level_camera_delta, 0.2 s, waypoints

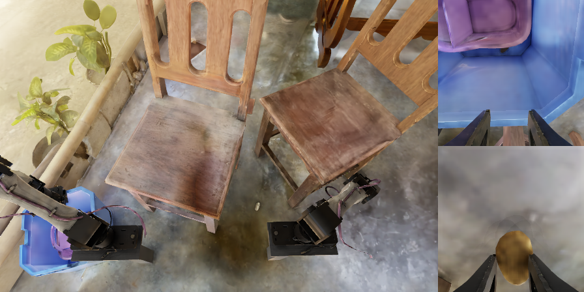R 447 1326 269, -7 100 -3, -14 -4 -99, 25. L -619 1012 273, -2 100 4, -27 -4 96, 30. Camera 1367, 0 88 47, 100 0 0

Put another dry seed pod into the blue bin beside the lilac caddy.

R525489514502500495495 L500500500500500500501
